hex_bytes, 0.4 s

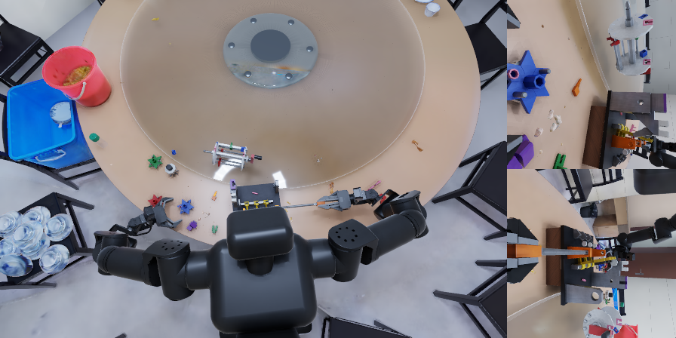R 282 1148 236, -96 25 -10, -10 0 100, 14. L -369 1224 231, 82 38 43, 46 0 -89, 106. Camera 1258, -2 94 33, 100 2 0

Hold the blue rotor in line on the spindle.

800800800800800800FFF7FD7FD8A57E87FE80A006
